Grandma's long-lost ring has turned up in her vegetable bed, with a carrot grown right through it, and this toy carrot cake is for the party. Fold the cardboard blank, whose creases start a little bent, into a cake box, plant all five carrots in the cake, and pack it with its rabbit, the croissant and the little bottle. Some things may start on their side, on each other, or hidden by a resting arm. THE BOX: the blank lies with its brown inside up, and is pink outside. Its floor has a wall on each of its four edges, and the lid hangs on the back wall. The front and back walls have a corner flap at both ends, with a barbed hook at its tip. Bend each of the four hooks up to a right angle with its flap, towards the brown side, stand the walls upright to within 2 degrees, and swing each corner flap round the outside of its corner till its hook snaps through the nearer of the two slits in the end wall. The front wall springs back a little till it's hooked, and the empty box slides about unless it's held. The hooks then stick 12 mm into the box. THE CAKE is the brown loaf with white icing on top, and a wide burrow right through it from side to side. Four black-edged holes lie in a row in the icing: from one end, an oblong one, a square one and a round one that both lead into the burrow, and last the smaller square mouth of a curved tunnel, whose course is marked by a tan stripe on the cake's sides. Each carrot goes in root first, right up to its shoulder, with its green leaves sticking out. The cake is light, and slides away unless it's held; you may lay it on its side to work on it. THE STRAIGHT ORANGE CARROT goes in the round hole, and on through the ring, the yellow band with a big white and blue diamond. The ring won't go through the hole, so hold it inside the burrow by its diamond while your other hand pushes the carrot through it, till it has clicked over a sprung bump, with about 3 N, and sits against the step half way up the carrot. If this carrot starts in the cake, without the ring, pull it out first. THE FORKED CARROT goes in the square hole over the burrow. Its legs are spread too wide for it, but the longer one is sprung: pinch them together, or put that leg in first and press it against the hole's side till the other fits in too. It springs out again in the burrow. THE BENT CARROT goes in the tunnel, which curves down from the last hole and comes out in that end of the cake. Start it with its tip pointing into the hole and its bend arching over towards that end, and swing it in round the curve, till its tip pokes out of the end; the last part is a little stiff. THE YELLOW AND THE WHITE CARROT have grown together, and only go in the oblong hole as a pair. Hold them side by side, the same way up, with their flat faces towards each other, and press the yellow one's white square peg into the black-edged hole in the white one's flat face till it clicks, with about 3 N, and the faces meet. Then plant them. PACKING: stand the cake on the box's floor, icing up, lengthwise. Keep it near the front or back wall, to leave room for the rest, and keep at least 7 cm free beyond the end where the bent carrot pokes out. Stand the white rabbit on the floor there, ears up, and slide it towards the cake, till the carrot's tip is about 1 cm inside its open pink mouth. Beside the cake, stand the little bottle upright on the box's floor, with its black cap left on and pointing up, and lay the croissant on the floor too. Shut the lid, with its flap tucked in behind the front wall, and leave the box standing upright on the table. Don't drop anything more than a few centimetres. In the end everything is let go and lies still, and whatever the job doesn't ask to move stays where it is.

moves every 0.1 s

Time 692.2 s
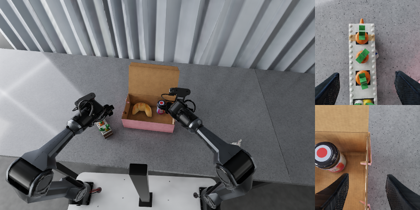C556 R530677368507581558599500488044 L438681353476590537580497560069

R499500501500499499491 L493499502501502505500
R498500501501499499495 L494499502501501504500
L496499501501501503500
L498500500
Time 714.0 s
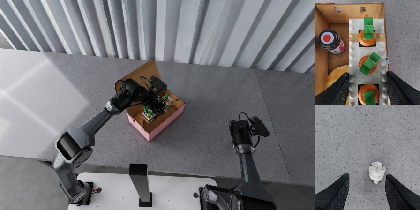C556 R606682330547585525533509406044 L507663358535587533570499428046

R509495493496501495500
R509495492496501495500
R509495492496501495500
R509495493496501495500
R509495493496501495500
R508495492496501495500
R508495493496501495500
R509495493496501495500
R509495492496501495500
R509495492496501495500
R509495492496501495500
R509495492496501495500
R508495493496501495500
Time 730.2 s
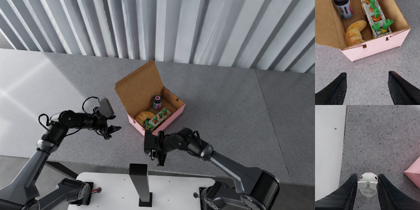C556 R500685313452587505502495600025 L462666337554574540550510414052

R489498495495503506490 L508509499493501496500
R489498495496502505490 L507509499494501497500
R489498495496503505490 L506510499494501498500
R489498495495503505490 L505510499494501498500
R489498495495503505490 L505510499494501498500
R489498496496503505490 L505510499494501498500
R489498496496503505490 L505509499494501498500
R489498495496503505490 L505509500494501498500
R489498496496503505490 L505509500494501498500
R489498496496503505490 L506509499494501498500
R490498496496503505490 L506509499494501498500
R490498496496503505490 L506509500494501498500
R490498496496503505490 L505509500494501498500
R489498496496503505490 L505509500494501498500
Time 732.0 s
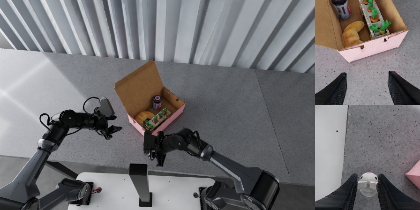C556 R499685312450587504502496600025 L463667337555574538550508414052

R492499497496502504490 L504506499496501499500
R493499498497503504490 L503506499496501499500
R493499498497503504490 L503506500496501499500
R493499498497503504490 L504506500496501499500
R493499497497502503490 L504506500496501499500
R493499497497502503490 L504505500497501499500
R493499497497502504490 L503505500497500499500
R493499497497502504490 L503505500497500499500
R493499497497502503490 L503505500497500499500
R493499497497502503490 L503505500497500499500
R493499497497502504490 L503505500497500499500
R493499497497502503490 L503505500497500499500
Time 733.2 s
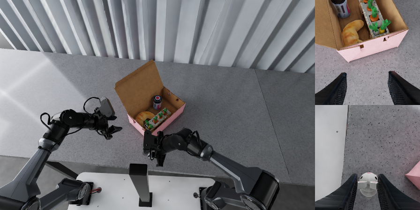C556 R499685312450587504502496600025 L463668337555575537550507414052

R493499497497502503490 L503504500
R493499497497502504490 L502502499
R493499497497502504490
R493499497497502503490
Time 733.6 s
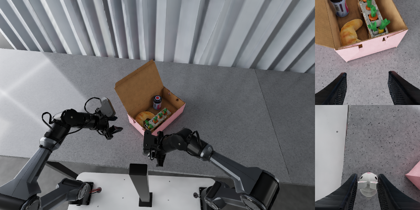C556 R499685312450587504502496600025 L464669337555575536550505414052

R493499497497502503490
R493499497497503504490
R493499497497502504490
R493499497497502503490
R493499497497502503490
R493499497497502503490
R492499497496503504490
R490498496495503505490
R488498496494504506490
R487498496494504506490
R488498497495504506490
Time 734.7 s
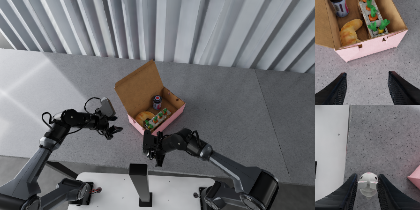C556 R498685312449586503503498600025 L464669337555575536550505414052

R490498497496503505490
R492498498496503504490
R493498498497503504490
R496499498498502502490
R499499499499501501490
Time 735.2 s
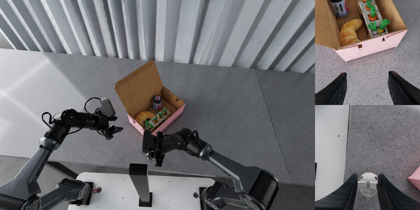C556 R498685312449586503503498600025 L464669337555575536550505413052

R498499499
R498499498
R496498497498501502490
R496498497498501503490
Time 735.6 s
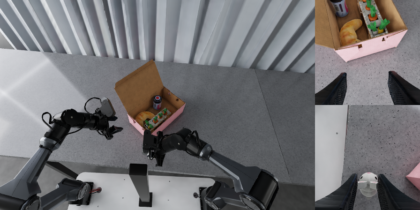C556 R498686312450586504503497600025 L464669337555575536550505413052

R496498497498502503490
R496498497497502503490
R496498496497502503490
R495498496497502503490
R495498497497502503490
R495498496497502503490
R496498496497501503490
R495498496497502503490
R495498497497502503490
R495498497497502503490
R495498497497501503490
R495497496497502503490
R495497496497502503490
R495498497497502503490
R495498497497502503490
R495497497497502503490
R495497497497502503490
R495498497497502503490
R495497497498502503490
R495497497498502503490
R495497497497502503490
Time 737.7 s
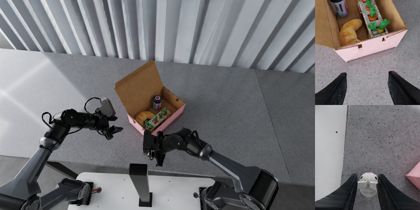C556 R499686312450587504503497600025 L464669337555575536550505413052

R495497496497502504490
R495497496497501504490
R494497496497502503490
R495497496497502503490
R495497496497502504490
R494497496497502504490
R495497496497502503490
R495497496497502503490
R494497496497502504490
R495497496497502504490
R495497496497502503490
R495497496497502503490
R493498495496502504490
R491499495496503505490
R490504494495503506490
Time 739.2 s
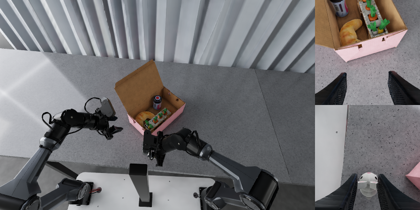C556 R498686312450586504503497600025 L464669337555575536550505413052

R489509494494503507490
R490513495495503506490
R491514497496503505490
R492512499497503504490
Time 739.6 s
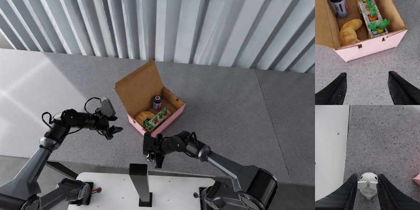C556 R497691311448585502503499600025 L464669337555575536550505413052

R493509498497503504490
R493505498497503504490
R493502498497502503490
R493500498497502503490
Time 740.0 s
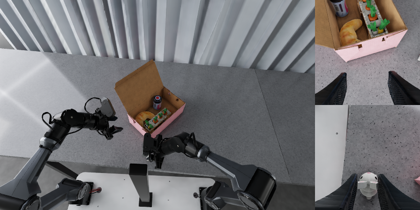C556 R497692311447585503504499600025 L464669337555575536550505413052

R494500497497502503490
R494500497497502503490
R494500497497502503490
R494500498497503503490
R494500497497503503490
R495500498497502502490
R496500498497502502490
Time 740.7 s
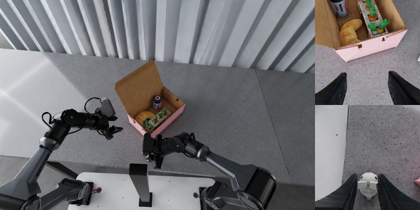C556 R497692311447584503504499600025 L464669337555575536550505413052

R496500497497502502490
R496500498497502502490
R496500498497502502490
R496500498497502502490
R497500498498502502490
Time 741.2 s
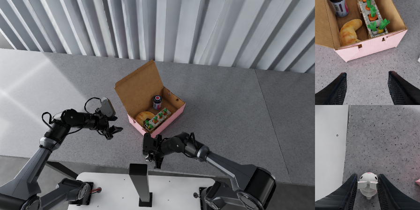C556 R496692311446584502504500600025 L464669337555575536550505413052

R497500498498501502490
R497500498498502502490
R497501498498502502490
R497500498497502502490
R497500498497502502490
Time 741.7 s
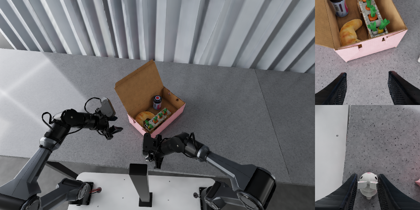C556 R496692311446584502504500600025 L464669337555575536550505413052

R497501498498502501490
R497501498498502501490
R497500498498502501490
R497500498498502501490
R497500498498501501490
R497500498
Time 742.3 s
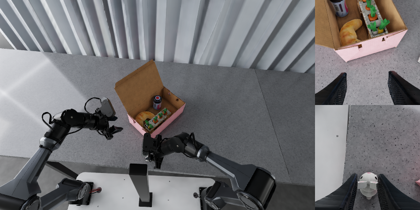C556 R496692311446584503505500600025 L464669337555575536550505413052

R498501498
R497500498498501501490
R497500498498501501490
R497500498498501501522
R497500498498501501522
R497500498498501501514
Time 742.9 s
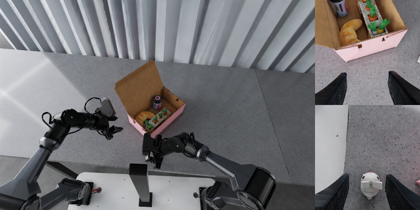C556 R496692311446584502505500600046 L464669337555575536550505413052

R498500498
R498499498
R498499499
hold
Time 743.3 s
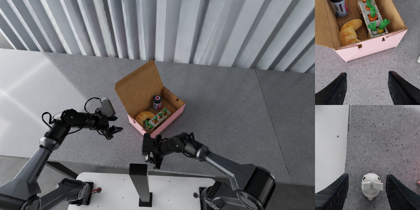C556 R496692311446584502505501600046 L464669337555575536550505413052

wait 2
R499496499 L502501499500501500500
R500492499 L504501499500502500500
R503479501500502501500 L519506492499508501500
R506467501 L533510486498514502500
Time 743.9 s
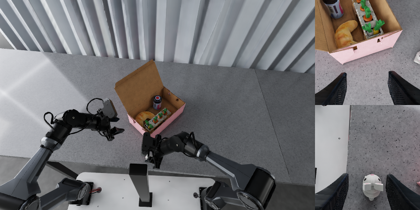C556 R496689311446584501506502600046 L467670335557576532545504411052

R523462510502512501500 L548516475497520504500
R539463519503521500500 L556519469497524505500
R557468527504532501500 L557520462498525505500
R566472530505538501500 L555520459498525506500
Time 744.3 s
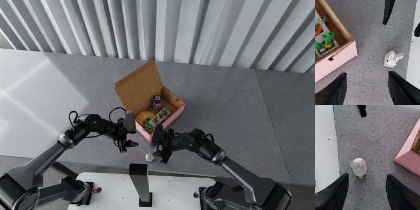C556 R508677316447583517530499595046 L485677322559580510516500401052

R573478527506542502500 L545516462500521505495
R576482524506544503500 L537513465501518504495
R579484519507545505500 L523507479502511502500
R580484516509546506500 L512501491502505501500
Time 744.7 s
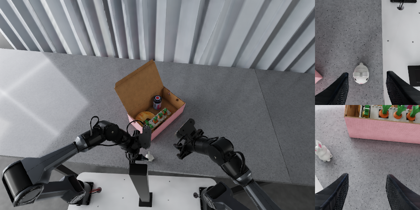C556 R536670321460577549576498565046 L496682309556583496495498400047

R579485511510546507500 L505498501
R578486507511547507500 L502496505
R565489505511539506500 L502496505
R553491504510532505500 L501496505
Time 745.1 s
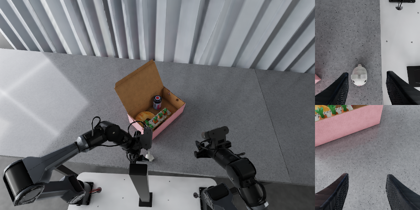C556 R556666320479569569596501528046 L496682309556583496495498400047

R533494506507519501500 L501496505
R518496507504510499500 L501496505
R509497509503504497500 L501496505
R507497509503502496500 L501496505
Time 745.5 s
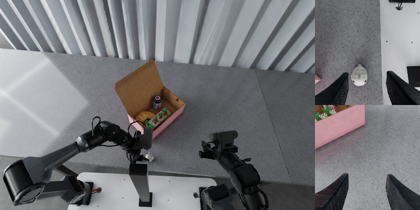C556 R560665319484567573598504518046 L496682309556583496496498400047

R507497510503502496500 L501496505
R507497510503502496500 L500497504
R507497510504502496500 L500498503
R506497510504502496500
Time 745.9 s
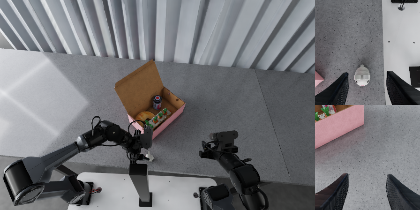C556 R561665319485567573598504517046 L496682310556583498496500400047

R506497510503501496500
R505497510503501496500
R505497510503501496500
R504496510503501497500
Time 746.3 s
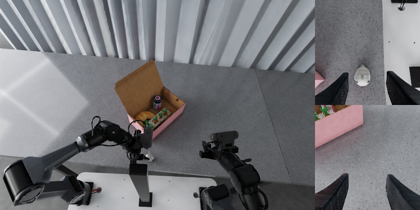C556 R561665319485567573599504517046 L496682310556583498496500400047

R505496510503501496500
R504496510504501496500
R504496510503501497500
R505496510503501497500
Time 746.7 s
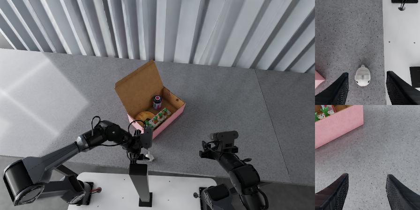C556 R561665319485567573599504517046 L496682310556583498496500400047

R505497510503501496500
R504496510504500496500
R504496510504501496500
R504496510504501496500
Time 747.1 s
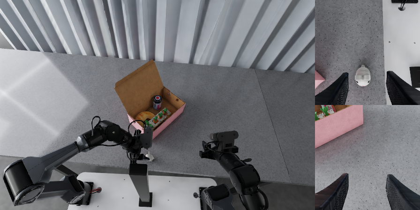C556 R561665319485567573598503517046 L496682310556583498496500400047

R505496510503501497500
R505497510503501497500
R505497510503501496500
R504496510504501496500
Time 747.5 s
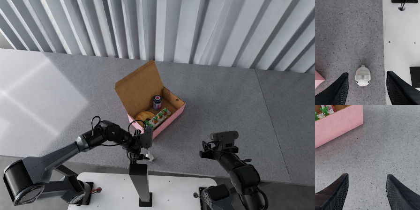C556 R561665318485567573599504517046 L496682310556583498496500400047

R505496510504501496500
R505496510503501496500
R505497510503501496500
R505497510503501496500
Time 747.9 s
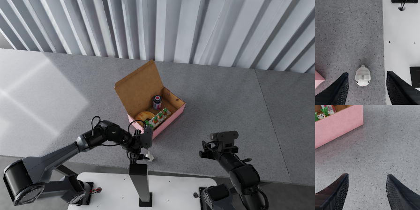C556 R561665319485567573598504517046 L497682310556583498496500400047

R505497510503501496500
R505497510503501496500 L501502501
R505497510503501496500 L502505502
R505497510503501496500 L504511504500499499500
R504497509503501497500 L505518506
R502498508502500498500 L505524504499499499500
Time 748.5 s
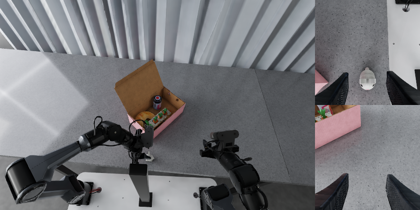C556 R562664320487565574599501516046 L498684312557582500497502400047

R501499505 L503527501
R500500503 L502525499
R499500502 L501522498
R498500502 L500516497
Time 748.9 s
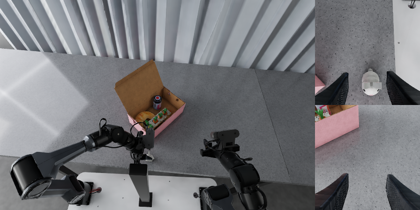C556 R563664320488565575599500516046 L499691313558582500498502400047

R498500502 L499510496
R498500502 L499507495
R498500502 L498505495
R498500502 L498506494499501501468
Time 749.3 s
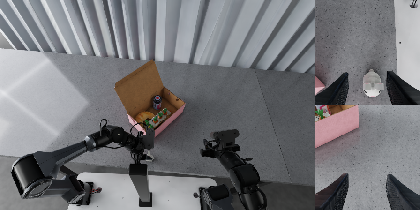C556 R563664320488565575599500516046 L499691314558581501498502400040

R498500502 L498506494499501501468
R498500502 L498505494498501501483
R498500502 L498505494498501501492
R498500502 L498505494498501501492
